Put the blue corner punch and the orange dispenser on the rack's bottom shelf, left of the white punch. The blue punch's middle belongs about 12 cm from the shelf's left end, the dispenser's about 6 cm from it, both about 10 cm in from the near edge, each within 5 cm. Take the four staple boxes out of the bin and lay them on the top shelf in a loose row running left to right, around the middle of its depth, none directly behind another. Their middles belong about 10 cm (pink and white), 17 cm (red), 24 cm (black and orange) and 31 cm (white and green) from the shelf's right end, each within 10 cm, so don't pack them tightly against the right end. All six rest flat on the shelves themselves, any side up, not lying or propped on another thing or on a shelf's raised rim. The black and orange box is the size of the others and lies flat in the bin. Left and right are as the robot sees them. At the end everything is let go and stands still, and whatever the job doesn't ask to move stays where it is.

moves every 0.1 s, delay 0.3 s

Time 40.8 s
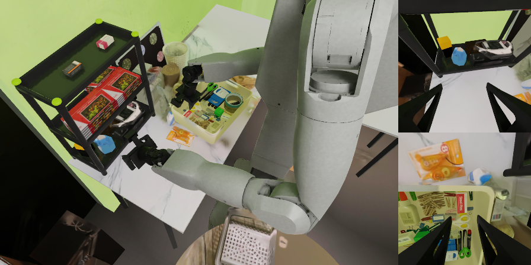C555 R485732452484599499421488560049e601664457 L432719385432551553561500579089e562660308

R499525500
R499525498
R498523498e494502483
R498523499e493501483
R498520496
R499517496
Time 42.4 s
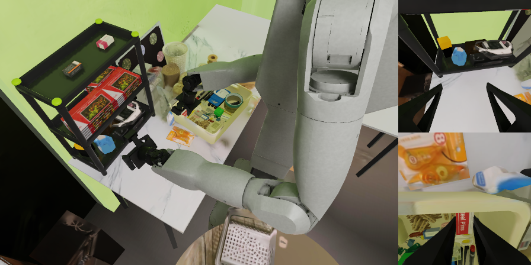C555 R484743451483599498420488559031e599665450 L432719384432551553561500579089e562660308

R502478502e505501496
R501494499
R501501498
R501501499
hold
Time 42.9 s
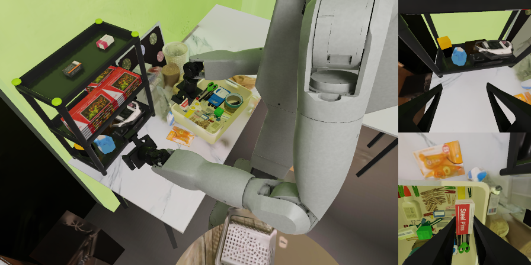C555 R485728453484599499420487559031e602665453 L432719384432551553561500579089e562660308

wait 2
R492483494496498502490
R483466489492496503490
R476452486489494505490
R470446488489494507490
R468443490489495508490
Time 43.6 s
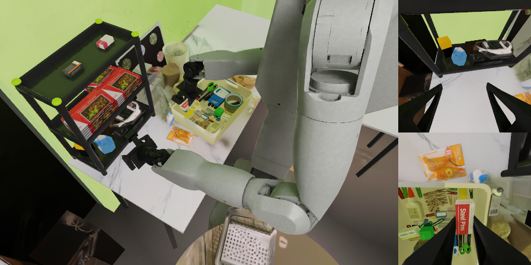C555 R485725448484598492419492558031e601665454 L432719384432551553561500579089e562660308

R470444488489494507490
R472445485489494507490
R472444486489494507490
R471444486489494507490
R471444486489494507490e470492516
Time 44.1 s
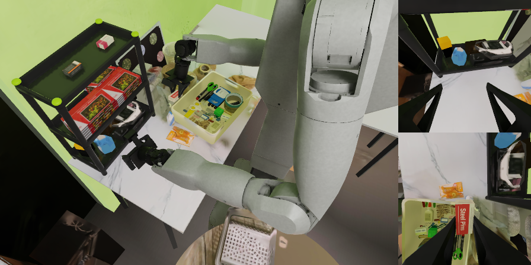C555 R474702441477593472414495551031e593664455 L432719384432551553561500579089e562660308

R471444486492495506490e468489523
R472444492497495505490
R472445493502496503490
R473445488505497501490
R471442486508497501490e449471534
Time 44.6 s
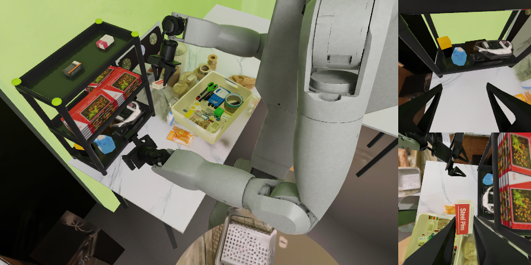C555 R461675432473583452410495542031e579661459 L432719384432551553561500579089e562660308

R471441486509497501490e446464539
R470440491511497500490e442457540
R467436494513498499490e435448536
R459433496517499498490e424430542
R453430497522499497490e415405553
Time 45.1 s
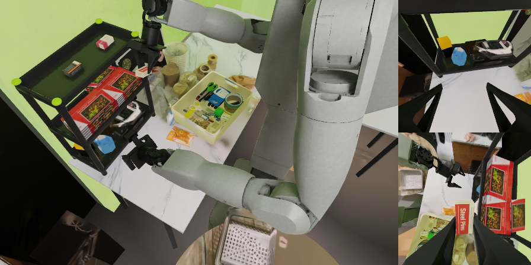C555 R451653424476587456407492536031e560651467 L432719384432551553561500579089e562660308

R451437502525500494490e414389555
R448440509528502493490e412373553
R454448513525503494490e425382549
R449453519525504494490e428384539
R444459524525505494490e432386528
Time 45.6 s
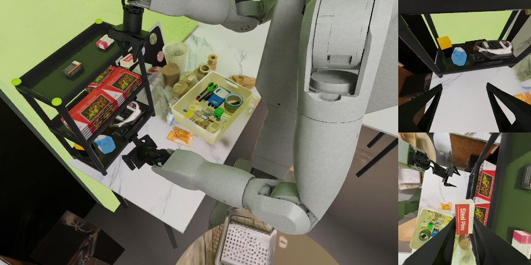C555 R441639421479592468406490532031e542636478 L432719384432551553561500579089e562660308

R440470529522506495490e440399518
R438480532519506497490e448412509
R437489534516506498490e456428501
R439496532512505500490e464444492
R445501529508503500490e472460487
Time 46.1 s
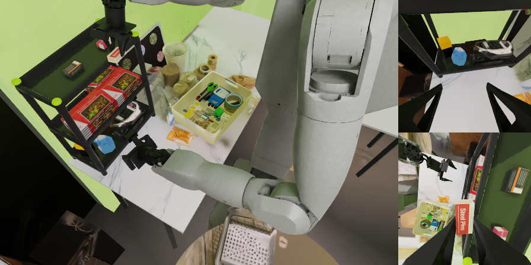C555 R432634422485597482405491530031e527617484 L432719384432551553561500579089e562660308

R456504523504502501490e481476484
R470509513
R478514507
R484518504
R492520501
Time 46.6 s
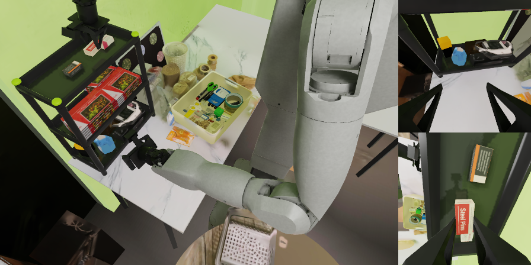C555 R409636434485599494407488533031e515600480 L432719384432551553561500579089e562660308

R498514500500500499514
R500506499500500500514
R500500500500500500509e499494505
R499498501e499492506
R500485503
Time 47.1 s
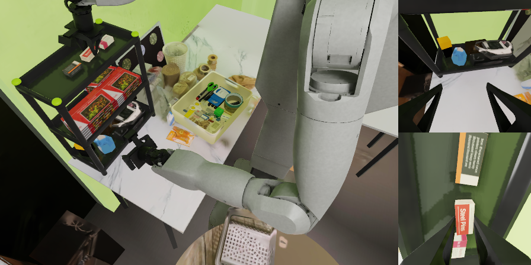C555 R405643435486599495406489533038e514601475 L432719384432551553561500579089e562660308

R500471503
R510463499
R518456498
R513473500
R503491505
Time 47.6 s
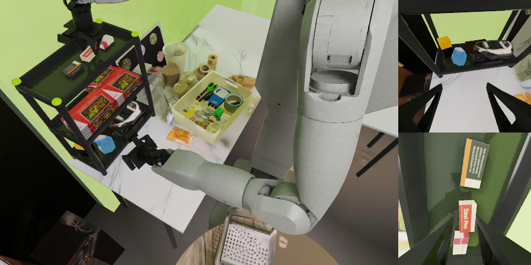C555 R407639433487599494406490532043e513598477 L432719384432551553561500579089e562660308

R499501506e501494506
R501504502e501496505
R501501502
R500499503
R499498502
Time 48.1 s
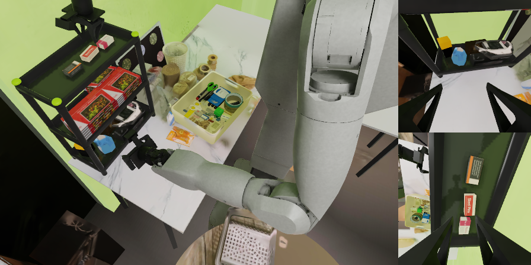C555 R411630432487599494406490532043e514594483 L432719384432551553561500579089e562660308

hold
hold
hold
hold
hold
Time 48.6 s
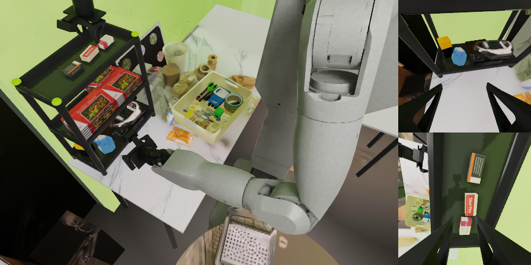C555 R411629433486599494406489532043e514593483 L432719384432551553561500579089e562660308

R511501497496499501500
R523502494493499501500
R530505494491499501500
R531511496492500500500
R532512494492499499500e522517523
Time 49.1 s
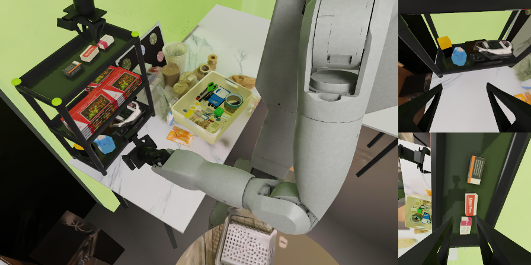C555 R412627431484598491406488532043e515594485 L432719384432551553561500579089e562660308

R531508492492499500500e522515521
R530505494492499501500
R528504495492499501500
R531513496492497499500
R530516496493496499500
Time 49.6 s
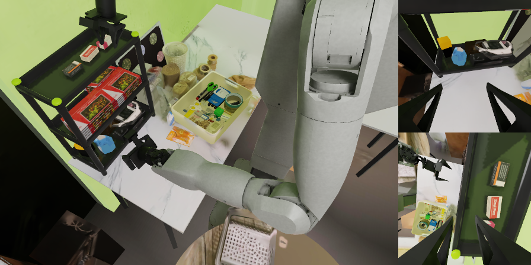C555 R427629427484596476406492532043e526603496 L432719384432551553561500579089e562660308

R530520498494495499500
R528520500495493499500
R526521502495492499500e522512513
R523522505496492499500e520509513
R522522508497491499500
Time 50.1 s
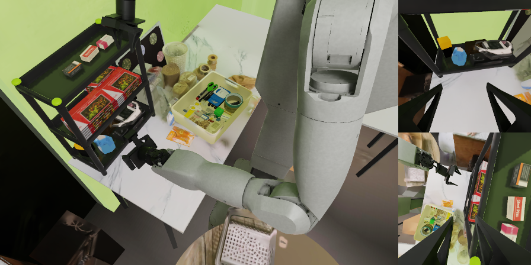C555 R441634425485592464404495528043e536613501 L432719384432551553561500579089e562660308

R522523505497491499500
R524524503497491498500
R524524504497491498500
R523524505497491499500
R524524505497491499500
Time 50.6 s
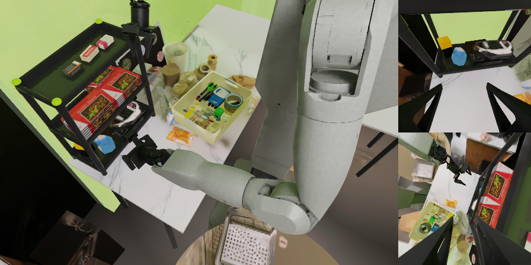C555 R452643428492589455401497512043e547619507 L432719384432551553561500579089e562660308

R525524504497491498500e517503511
R525524504497491498500e516501511
R523522506497491499500
R520520506497491499500
R522522505497491499500
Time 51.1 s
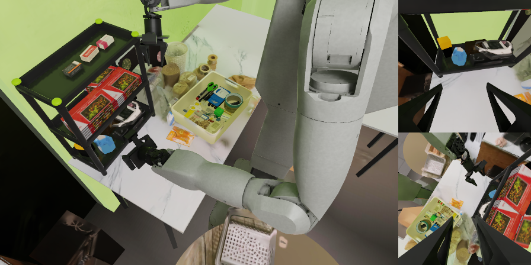C555 R464655429503587450400501495043e555622511 L432719384432551553561500579089e562660308

R523522504497491499500
R524524505498491499500
R525524504499490498500e512499508
R525523504500490499500e511497508
R523521506500490500500
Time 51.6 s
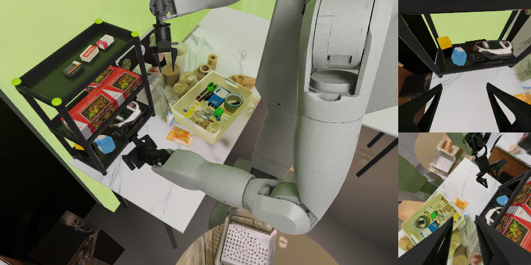C555 R472663432508584447402499482043e562624513 L432719384432551553561500579089e562660308

R521518507501490501500
R520520507502491502500
R522521505502490501500
R524523504502490501500
R524523504502490501500
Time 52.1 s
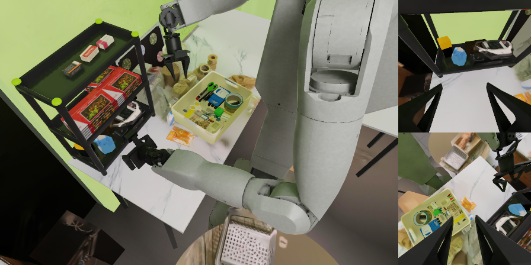C555 R483673435517584449406499466043e567624516 L432719384432551553561500579089e562660308

R524522505501490501500e509497506
R524522506502490501500e508497506
R523521507502490501500
R520519506502490502500
R520519505502490502500
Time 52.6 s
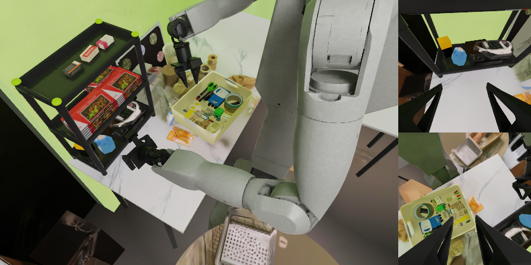C555 R497687437526586457415499448043e572624518 L432719384432551553561500579089e562660308

R521520504502490501500
R524522504501490500500
R524522504501490501500
R524521505502490501500
R524521504502490501500
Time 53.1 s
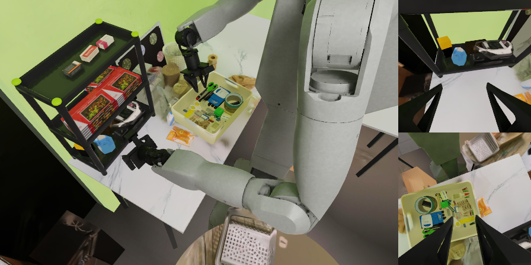C555 R505695440529589464425498434043e576624520 L432719384432551553561500579089e562660308

R523522503501490501500
R523522504501490501500
R524522505502490501500
R524521504502490501500
R524520503501490501500
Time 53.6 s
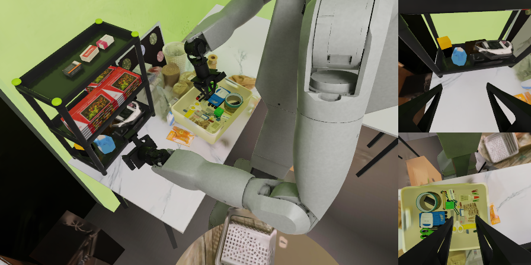C555 R515706443532591473437499422043e581625521 L432719384432551553561500579089e562660308

R523521503501490501500
R522522504502491501500
R515514502501495500500
R511513500500497499505
R510516500500497500505
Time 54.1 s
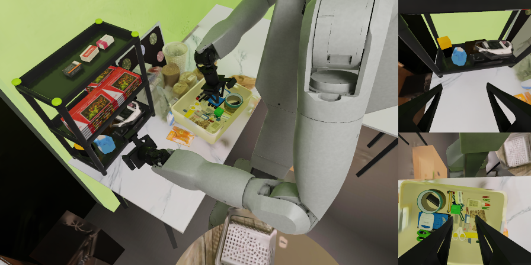C555 R525716446533593482451500413043e585626521 L432719384432551553561500579089e562660308

R509517500500496500500e509511493
R508511499e509510493
R510512496
R506510497
R504509498
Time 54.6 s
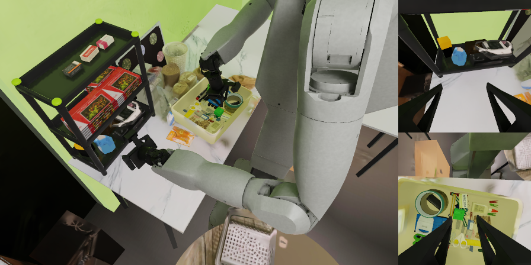C555 R529722447533593483455500411047e587628520 L432719384432551553561500579089e562660308

R503508498
R503508498
R504509497500498500500
R504507497
R503504497
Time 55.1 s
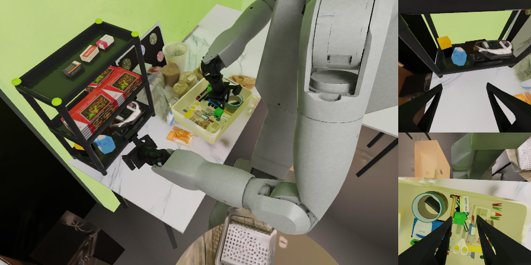C555 R531726447534593483455501411047e589630518 L432719384432551553561500579089e562660308

R503502497e504505496
R502502498e504504497
R505503497
R502501499
hold
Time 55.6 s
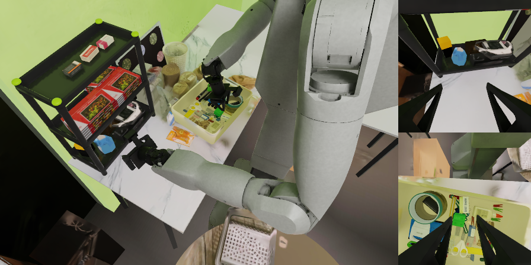C555 R531728446534593483455500410047e589631517 L432719384432551553561500579089e562660308

hold
R503509499
R505518498
R506524498
R507525496
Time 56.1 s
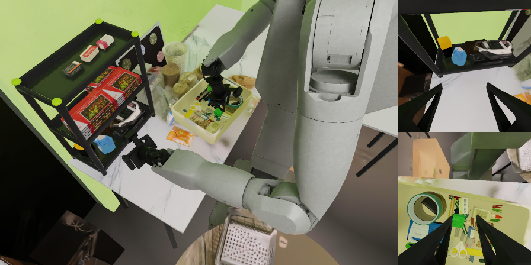C555 R531728446534593484456500410047e589632516 L432719384432551553561500579089e562660308

R507524496
R506523497
R505519497
R505516497e505509491
R503509498500500500471e505507493
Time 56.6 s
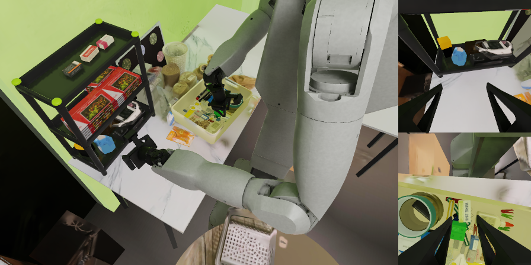C555 R533740446534593484456500410047e590636512 L432719384432551553561500579089e562660308

R504506497500501500471
R501501499500501500485
R497497501499501501492
R496485502500500500492
R495474502500501500492
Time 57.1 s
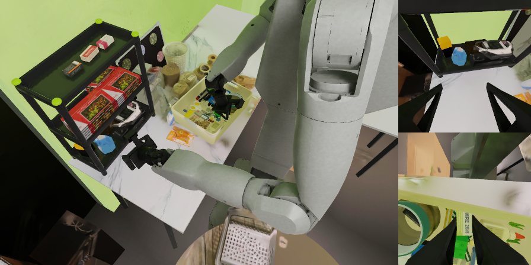C555 R536745445535593485457501410028e591638510 L432719384432551553561500579089e562660308

R494466500
R492464504
R491463508
R490462508
R493477505
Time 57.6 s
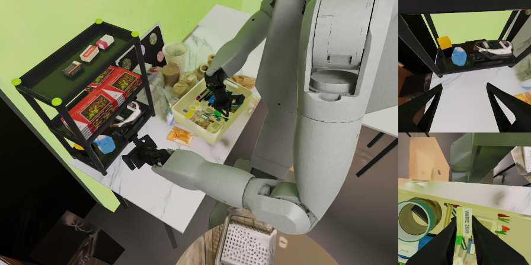C555 R535734443535592483458500409028e591636513 L432719384432551553561500579089e562660308

R496492503
R499500503
hold
hold
hold
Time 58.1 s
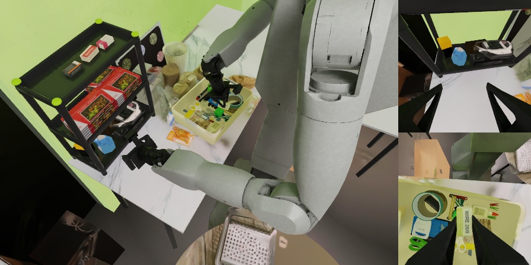C555 R530723446533593483457499410028e590632517 L432719384432551553561500579089e562660308

R487488493499506499490
R473477486497512498490
R461468481496515498490
R450463478496516500490
R451462477497516499490
R455464477497516498490
R456465477496517498490
